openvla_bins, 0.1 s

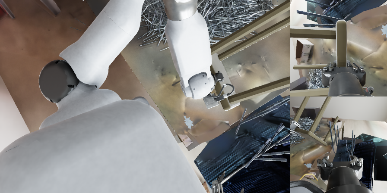R 334 322 828, 55 -49 68, 73 67 -11, 88. L 311 -75 942, 50 -11 86, -78 38 50, 31. Camera 1627, 0 -18 -98

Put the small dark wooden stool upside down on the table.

128 128 128 128 128 128 255 123 130 131 131 135 128 0
